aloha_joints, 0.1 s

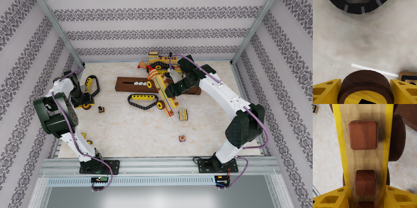R joints 25 99 92 -58 -26 -1, 330 -62 195, 14 55 -82, 58 -72 -38, 31. L joints 23 110 82 -58 1 5, 346 431 59, 5 2 -100, 26 -96 0, 51. Camera -102 2 848, 49 1 -87, -1 -100 -1
[0.401, 1.921, 1.425, -1.016, 0.014, 0.085, 0.55, 0.445, 1.729, 1.602, -1.018, -0.448, -0.026, 0.34]

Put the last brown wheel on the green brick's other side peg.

[0.327, 1.825, 1.442, -1.015, 0.042, 0.243, 0.12, 0.445, 1.729, 1.602, -1.018, -0.448, -0.026, 0.00]
